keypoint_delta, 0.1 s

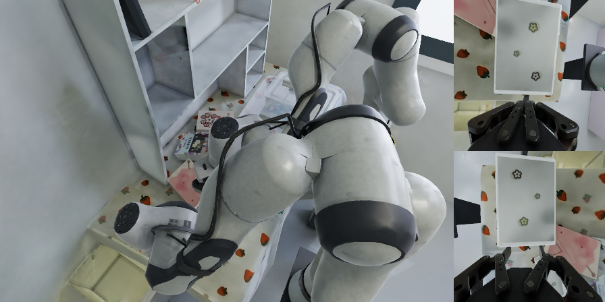R -12 870 449, -3 100 -3, -90 -1 44, 70. L -111 887 249, 30 95 2, 88 -27 -39, 0. Camera 989, 0 80 60, 100 0 0

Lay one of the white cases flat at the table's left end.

R492531441486498477498500480 L506523480501499492502500495
